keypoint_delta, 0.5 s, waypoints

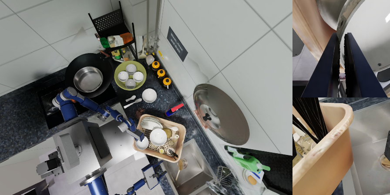R 139 1181 -275, 83 35 43, 34 28 -90, 86. L -81 1179 -60, 8 89 -44, 82 -31 -48, 3. Camera 1353, 0 97 26, 100 0 0

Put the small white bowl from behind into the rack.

R500500500 L500505500497501501504498496
